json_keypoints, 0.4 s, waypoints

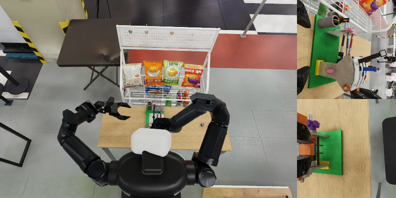R 336 -49 152, 29 -1 -96, 5 100 0, 22. L 475 141 138, 5 -88 -47, -100 -5 0, 80. Camera -112 20 1347, 50 -1 -86, 0 -100 1
{"right": {"points": [300.6, -47.7, 266.3, 334.5, -69.9, 151.4, 336.6, -28.2, 151.6]}, "left": {"points": [469.6, 247.1, 194.0, 425.3, 138.6, 137.8, 525.0, 143.8, 137.8]}}

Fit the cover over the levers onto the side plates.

{"right": {"points": [300.5, -47.8, 265.2, 334.0, -77.7, 150.3, 336.9, -20.5, 150.6]}, "left": {"points": [469.5, 247.1, 193.9, 425.0, 138.6, 137.7, 525.0, 143.8, 137.7]}}
